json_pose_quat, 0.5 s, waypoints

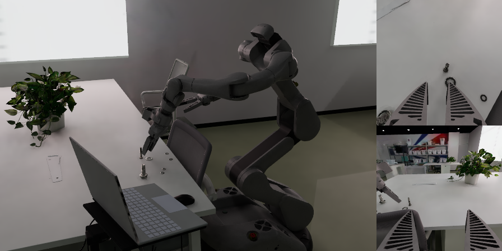R 349 -266 183, 95 -3 -32, -3 -100 -1, 119. L 618 -12 67, 30 -33 -90, -76 -66 -1, 46. Camera 1030 1682 829, -33 -88 -34, -94 35 0
{"right": {"position": [0.349, -0.266, 0.183], "rotation": [0.006, 0.813, -0.016, 0.582], "gripper": 0.119}, "left": {"position": [0.618, -0.012, 0.067], "rotation": [0.091, 0.886, -0.405, 0.209], "gripper": 0.046}}

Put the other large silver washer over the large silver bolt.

{"left": {"position": [0.601, -0.053, 0.023], "rotation": [0.100, 0.879, -0.410, 0.221], "gripper": 0.047}}
